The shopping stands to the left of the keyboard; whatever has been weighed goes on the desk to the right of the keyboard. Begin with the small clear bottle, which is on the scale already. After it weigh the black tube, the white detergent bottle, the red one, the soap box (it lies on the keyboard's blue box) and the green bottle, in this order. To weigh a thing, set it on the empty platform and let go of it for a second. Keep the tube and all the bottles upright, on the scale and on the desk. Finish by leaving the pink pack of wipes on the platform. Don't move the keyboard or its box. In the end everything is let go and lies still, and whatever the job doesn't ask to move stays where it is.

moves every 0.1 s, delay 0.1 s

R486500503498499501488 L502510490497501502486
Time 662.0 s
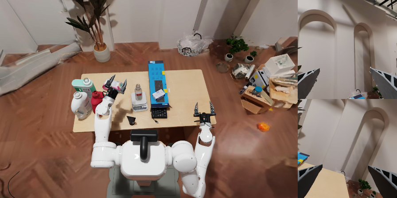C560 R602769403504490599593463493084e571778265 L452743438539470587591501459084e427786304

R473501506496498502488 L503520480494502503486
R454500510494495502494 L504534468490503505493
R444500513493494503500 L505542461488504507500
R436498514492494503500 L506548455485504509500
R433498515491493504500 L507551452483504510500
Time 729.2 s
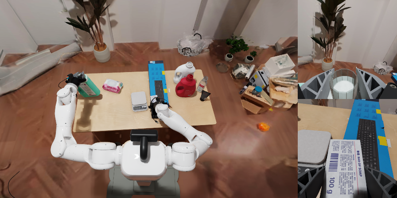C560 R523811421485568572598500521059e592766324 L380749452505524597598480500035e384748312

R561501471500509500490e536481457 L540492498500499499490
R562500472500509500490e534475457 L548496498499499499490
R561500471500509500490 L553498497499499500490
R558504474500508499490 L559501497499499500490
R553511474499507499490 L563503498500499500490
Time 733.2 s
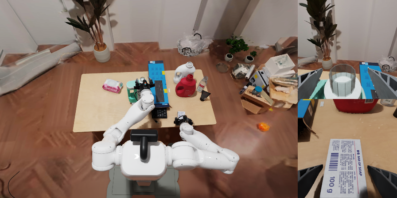C560 R573831397504568573600500495082e613746297 L490759449483524596598500517075e446775341

hold
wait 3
R500492493 L502496491
R499485487 L504493481
R492472487501499500493 L501489472499500499500
R487464488501499500493 L496488468e507514480
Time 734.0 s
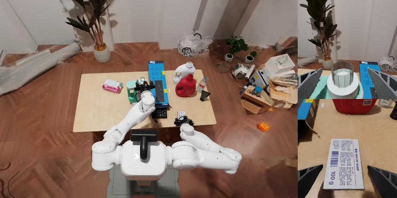C560 R573827394504568573600500494081e614741297 L491757443483525595598501517075e446777339

R477454498503498501500 L478488475497502498500e498514478
R470449506505497501500 L462493482494502498500
R464444515506496501500 L441496494493501499460
R461443519507496501500 L432500501492502499460
R458442522508496502500 L423503505493501499460
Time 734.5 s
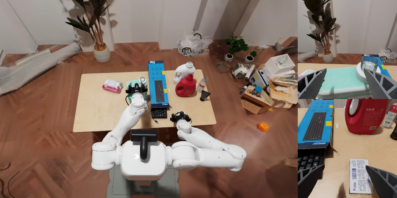C560 R560803396502563578600500498076e615736300 L475754434489535593599501511052e440781330

R456444522508496502500 L424506506493501499467
R454445524510496502500e474556518 L427511509492501499480e436480495
R451449523511495503500e468554527 L431513513492501500493e437474495
R450451523511494503500 L443523521492501501500
R450451524510494502500 L456533528492501501500
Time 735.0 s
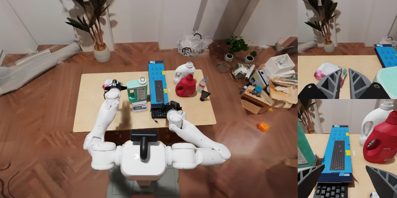C560 R538776408494550586600500506076e604758309 L442762440496549587600500505009e414774328

R451454525510495502500 L471545534491501500500
R449457525510495502500 L480551539491502500500e481472519
R446468526510494502500 L489555541492502500500e489473525
R444475528510494501500 L489553541493501502500
R448488525507496501500e459506530 L500548536494502501500
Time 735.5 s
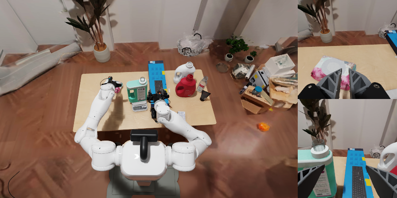C560 R509754424484531594599500517076e583769332 L432791461500563578600500500009e407762336

R451494523506496501500e463504523 L505541533495501500500
R465499516504497500500 L505527524497501500500
R479499510503499500500 L504516516
R490499505 L500505508
R496500501 L500500503
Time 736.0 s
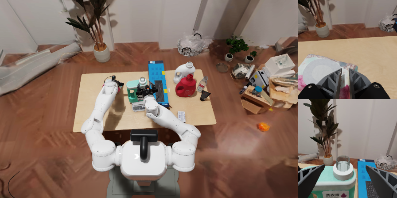C560 R494752431480524595598500520076e571770341 L434805470502567574600500498009e414759346

L499496502
L499497502
L500497502
L500497502
L500498501
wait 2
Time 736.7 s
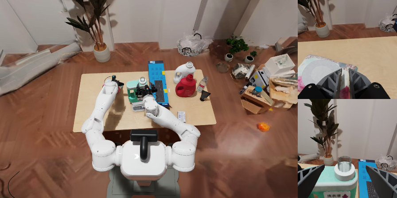C560 R493752431480524595598500520076e570770341 L434804471502567575600500498009e415759347

R498504506 L501505505
R496509512 L503511510
R495512519 L506519515498500500500
R494512524 L507522518
R495510525 L506520518
R495508524 L504519515
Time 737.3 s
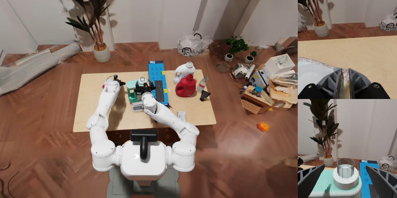C560 R491757441480524595598500521076e568768344 L437813479502567574600500498009e424755354

R496506519 L501515511
R498505515 L500512508
R498503510 L499508505
R499501506 L500505503
R499501503500500500460 L499504497
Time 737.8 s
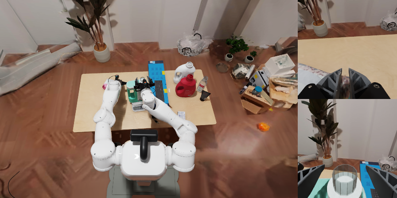C560 R489759448480524595598500520076e566767347 L437818483502567574600500498009e432752358

R500501502500500500460 L499504491
R499501501499500500460 L496505484
R499500501500500500460 L495507478499501500500
R499500500500499500466 L493507472498503500500
R499500500500499500466 L491508468497504500500
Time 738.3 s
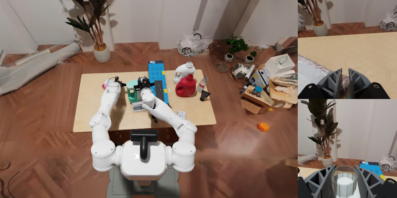C560 R489759449481524595598500520035e565766347 L437818477503567574600500496009e424757353

R500500499500500500466e497503498 L487508466498503500500
Re497503498 L487508465498503501500
R497497499 L486509466497504501500
R495493499500500498490 L487509467497503501500
R490491497501499496490 L488508475497502501500
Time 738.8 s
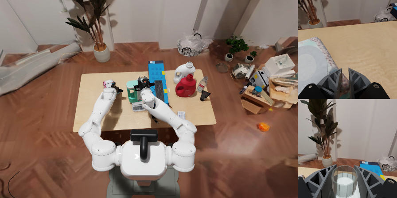C560 R489759449481525595598499520035e564767347 L433818463508567573599500489009e410762340

R486489497502499495490 L492509482497501500500
R484488497503500494490 L491501490
R483487496504500494490 L490494495
R484486496504500494490 L482482499497497501540
R484485497503501494490 L477473502496495501540
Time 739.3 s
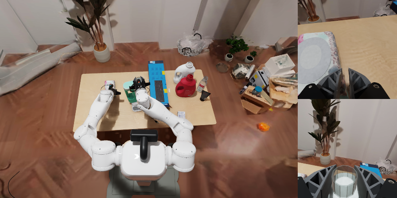C560 R481757447482525595597488521035e558765351 L429817457509571570599499488016e404761336

R486484498503501495490 L471469504496493501540
R488482498504500496490 L471472503495493500540
R493479499504500498490 L479480503496494500529
R495477500503501499490 L484486503498496500512
R499475502504501501490 L495494501e495491502
